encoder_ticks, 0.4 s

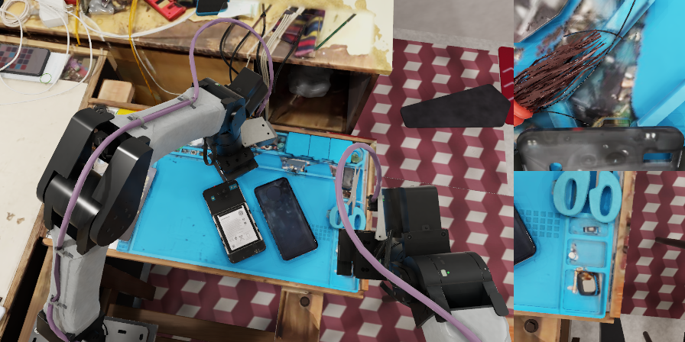R joints 14 59 46 -57 3 8, 211 -204 150, 33 4 -94, 10 -100 0, 89. L joints -25 127 89 -49 -1 26, 386 75 19, 7 0 -100, -78 -63 -5, 74. Camera 53 -37 798, 37 6 -93, 16 -99 0
2210,2718,2566,1395,2079,2141,89,1762,3492,3064,1491,2032,2346,74

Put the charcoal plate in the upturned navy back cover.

2210,2718,2566,1395,2079,2141,89,1731,3452,3088,1426,2030,2321,55
